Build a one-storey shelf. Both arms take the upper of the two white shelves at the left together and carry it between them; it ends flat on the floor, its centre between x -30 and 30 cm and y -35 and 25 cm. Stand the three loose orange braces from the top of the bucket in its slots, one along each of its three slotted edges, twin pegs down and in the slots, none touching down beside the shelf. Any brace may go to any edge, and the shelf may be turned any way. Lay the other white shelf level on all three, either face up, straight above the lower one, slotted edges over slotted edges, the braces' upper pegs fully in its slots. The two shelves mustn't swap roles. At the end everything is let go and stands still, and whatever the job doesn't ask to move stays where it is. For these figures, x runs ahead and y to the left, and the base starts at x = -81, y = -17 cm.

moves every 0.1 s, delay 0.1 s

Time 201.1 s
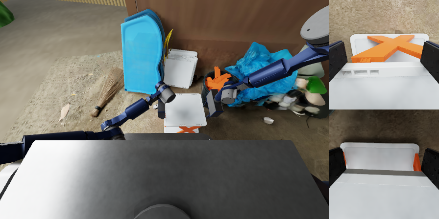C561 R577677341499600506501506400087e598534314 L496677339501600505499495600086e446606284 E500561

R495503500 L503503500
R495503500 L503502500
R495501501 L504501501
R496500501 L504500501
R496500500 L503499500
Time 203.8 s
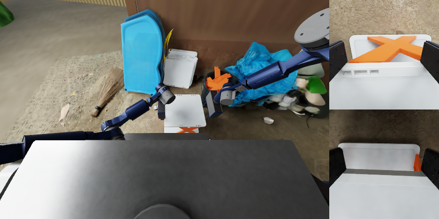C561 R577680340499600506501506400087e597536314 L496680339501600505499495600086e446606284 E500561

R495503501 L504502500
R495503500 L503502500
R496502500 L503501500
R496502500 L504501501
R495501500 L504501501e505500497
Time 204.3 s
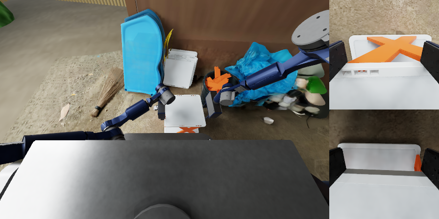C561 R577681340499600506501506400087e597537314 L496681339501600505499495600086e446606284 E500561

R495500500 L503500500e504500496
R495500501 L504500499
R496500501 L504499500
R496500500 L503499501
R495500500 L503499500
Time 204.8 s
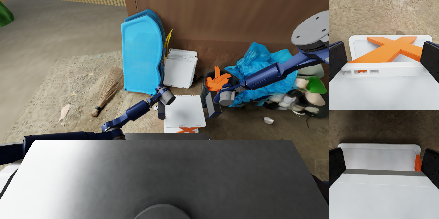C561 R577681340499600506501506400087e597538314 L496681339501600505499495600086e447606283 E500561

R495500500 L504500500
R496500500 L504500500
R496500501 L504499500
R495500501 L503499500
R495500500 L503500500
R495500500 L503500500
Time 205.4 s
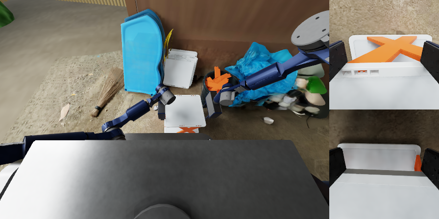C561 R577681341499600506501506400087e597538314 L496681339501600505499495600086e447606283 E500561

R495500500 L504499500
R496500500 L504499500
R495501500 L503501500
R495503501 L503503500
R496503500 L504503501
R495502500 L504502501
R495501500 L503501500
R495501500 L503500500
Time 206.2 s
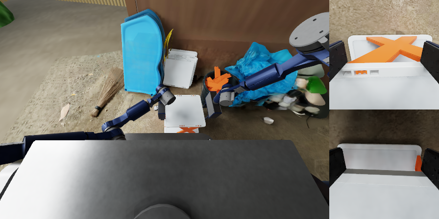C561 R577682341499600506501506400087e597538315 L497682339501600505499495600086e447606283 E500561

R501501500 L498500500
R506500500 L492500500
R507496500 L491496500
R509492500 L491493500
R506486500 L494486500
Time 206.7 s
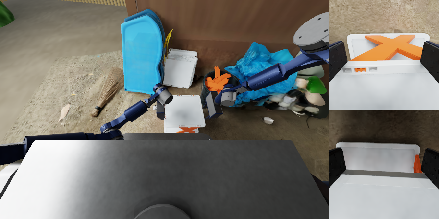C561 R577682340497600506502506400087e599538314 L496680340504600506499494600086e445608282 E500561

R502481500 L497481499
R502466501 L498467500
R503453501 L498454500
R502450501 L498450500
R502450501 L498451500
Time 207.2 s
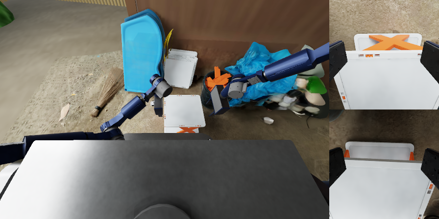C561 R579667340497600506502506400087e605526310 L493666339504600505499495600086e446607283 E500561

R503455501 L498456501
R502460501 L498461501
R501473501 L499473500
R501484501 L499484500
R501493500 L500493500
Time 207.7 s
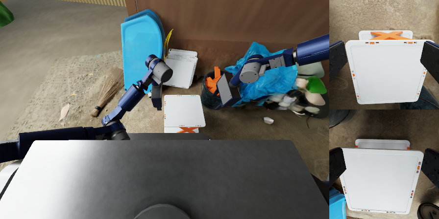C561 R580645341497600506501506400087e613511301 L493644340504600506499494600086e449600287 E500561

hold
hold
hold
hold
hold
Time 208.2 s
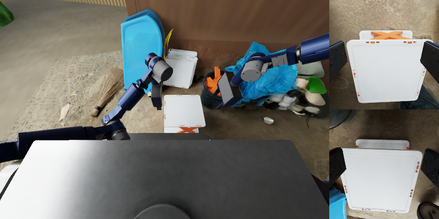C561 R581643341497600506501506400087e614510300 L492642339504600506499494600086e450600288 E500561

hold
hold
hold
hold
hold
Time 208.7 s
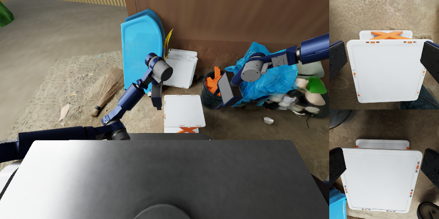C561 R581643341497600506501506400087e614510300 L493642339504600506499494600086e450600288 E500561

hold
hold
hold
hold
hold
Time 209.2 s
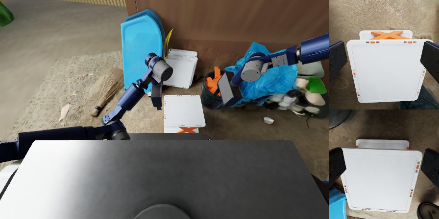C561 R581643341497600506501506400087e614510300 L493642339504600506499494600086e450600288 E500561

done
